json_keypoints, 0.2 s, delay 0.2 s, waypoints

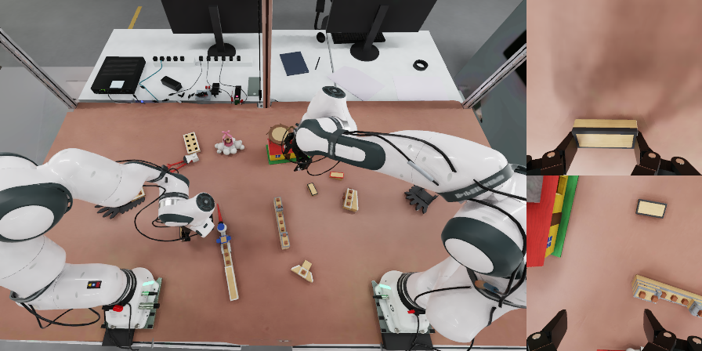R 464 -101 237, -8 25 -96, -88 -47 -5, 83. L 230 377 16, -8 49 -87, -98 -18 0, 63. Camera 1 -1 1046, 44 1 -90, 1 -100 -1
{"right": {"points": [474.4, -130.8, 353.1, 509.9, -76.8, 239.7, 418.9, -125.1, 235.0]}, "left": {"points": [240.0, 317.8, 120.2, 188.9, 369.5, 16.0, 270.7, 384.2, 16.4]}}

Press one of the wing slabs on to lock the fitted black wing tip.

{"right": {"points": [475.0, -131.8, 354.1, 510.2, -77.4, 240.6, 418.8, -125.9, 236.2]}, "left": {"points": [245.4, 322.8, 149.5, 213.2, 377.6, 45.4, 256.0, 385.4, 45.4]}}
